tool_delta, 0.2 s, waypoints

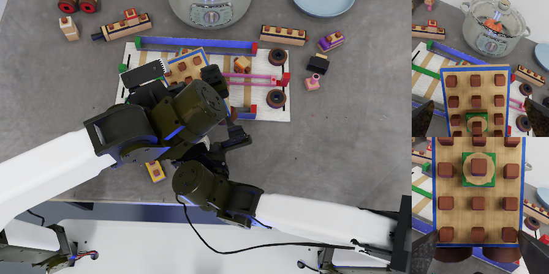R -1 632 269, -8 32 94, 92 -33 19, 77. L -46 510 300, 4 56 83, 92 -33 18, 88. Camera 795, -1 94 35, 100 1 0

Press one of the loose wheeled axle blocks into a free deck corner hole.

R499501500500500500459 L501499500500501500501
